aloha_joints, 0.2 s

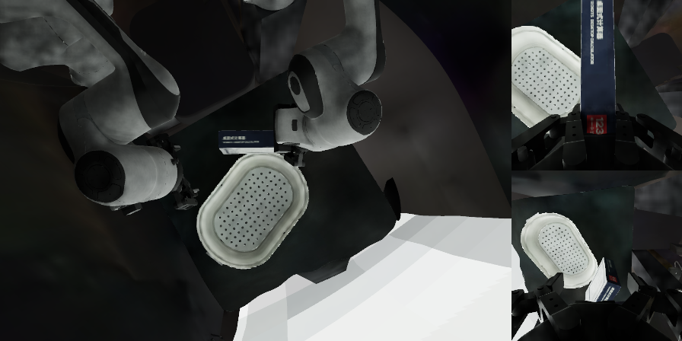R joints 7 -32 2 -147 14 118 50, 378 -151 308, 2 20 -98, -100 5 -1, 85. L joints -21 -8 4 -144 -26 131 72, 403 65 191, -13 -31 -94, -90 44 -2, 31. Camera 485 -47 1252, -5 2 -100, 45 89 0
[-0.358, -0.142, 0.070, -2.511, -0.449, 2.280, 1.256, 0.37, 0.116, -0.552, 0.040, -2.566, 0.247, 2.054, 0.867, 1.00]

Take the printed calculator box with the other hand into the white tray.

[-0.348, -0.196, 0.037, -2.497, -0.461, 2.288, 0.982, 0.00, 0.173, -0.407, 0.058, -2.504, 0.380, 2.159, 0.898, 1.00]
